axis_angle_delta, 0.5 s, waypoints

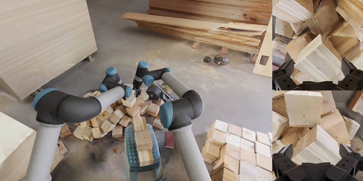R 782 31 342, -6 23 -97, -97 -25 0, 85. L 745 129 351, 6 -23 -97, 96 28 -1, 84. Camera -71 42 1226, 71 -2 -71, -5 -100 -2

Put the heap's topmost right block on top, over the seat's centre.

right position: 0.0 0.0 0.0; rotation: -0.50 -0.46 0.73 0.1; gripper: 8.5
left position: 0.9 1.0 -1.0; rotation: 0.04 -0.26 -0.97 2.2; gripper: 8.5
